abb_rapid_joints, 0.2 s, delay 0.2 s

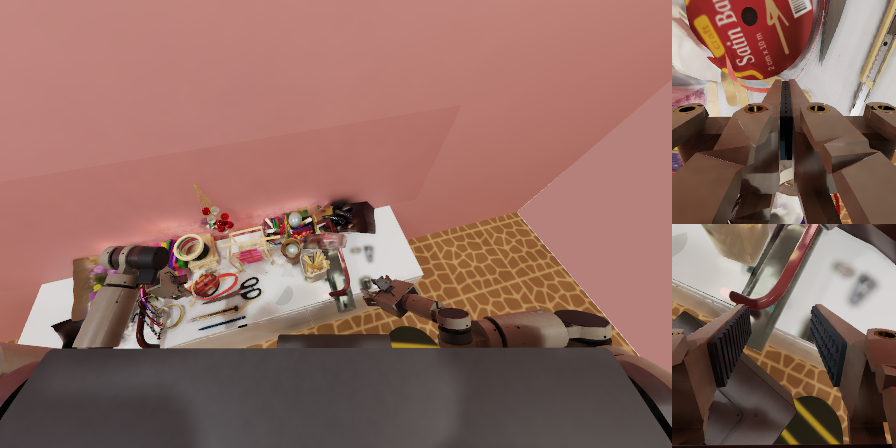R joints 132 -77 -7 106 4 -71 -118, 344 -111 165, 44 37 -82, 65 -76 0, 40. L joints -94 -89 91 -97 -1 96 63, 351 518 63, 0 0 -100, -89 -45 0, 0. Base. Head 0 58. Camera 129 -2 878, 53 0 -85, 0 -100 0
T_ROB_R: MoveAbsJ [131.8,-77.4,-6.6,105.5,3.9,-70.6,-117.5], vmax, fine, tool0;
T_ROB_R: g_MoveTo 39.7;
T_ROB_L: MoveAbsJ [-93.9,-89.2,90.7,-97.3,-0.8,95.5,62.6], vmax, fine, tool0;
T_ROB_L: g_MoveTo 0.0;
Set_base [0.0,0.0,0.0];
Set_head [0.0,57.9];

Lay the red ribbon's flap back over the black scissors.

T_ROB_R: g_MoveTo 39.8;
T_ROB_L: MoveAbsJ [-95.2,-88.5,90.6,-93.5,-1.5,92.9,62.7], vmax, fine, tool0;
